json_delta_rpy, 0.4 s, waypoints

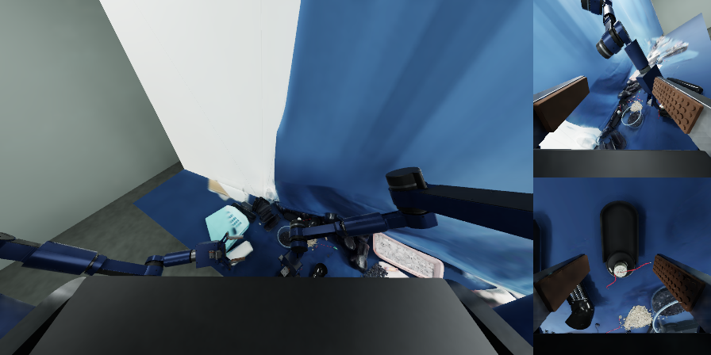R 222 -118 83, -1 1 -100, 77 64 0, 75. L 249 86 337, 18 -98 -3, -80 -12 -59, 75. Base. Camera 20 1 965, 71 -1 -70, 0 -100 1

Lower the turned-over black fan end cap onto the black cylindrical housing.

{"right": {"position": {"x": 0.6, "y": 0.4, "z": -4.1}, "rotation": {"roll": 0.0, "pitch": -0.1, "yaw": 0.0}}, "left": {"position": {"x": -0.2, "y": -0.1, "z": 1.0}}, "base": {"forward": -0.1, "left": -0.2, "turn_left": 0.0}}
